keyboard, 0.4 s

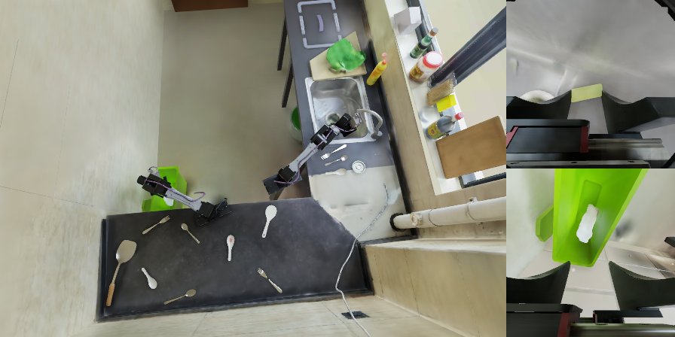R -636 1890 337, -5 98 18, 95 -1 30, 82. L 663 1782 763, 75 59 31, 38 1 -93, 61. Camera 1632, 0 97 26, 100 0 0

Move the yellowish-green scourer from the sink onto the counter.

R> d1 f1 L> r2 w1 x3
